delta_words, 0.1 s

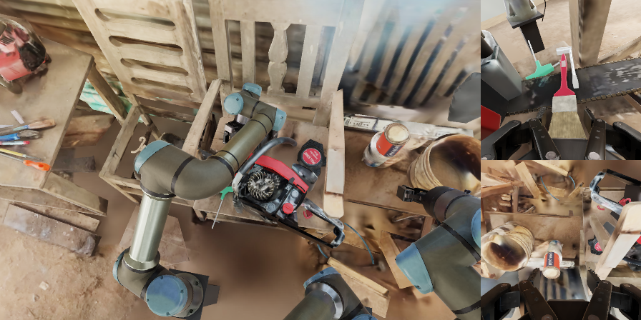R 406 756 234, 11 86 50, -98 2 18, 71. L -125 1152 534, -33 74 -59, -76 17 63, 60. Camera 1198, -7 91 41, 100 8 0

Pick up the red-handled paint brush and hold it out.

R close 25 L left 3 down 2 near 3 tipaway 0 close 1
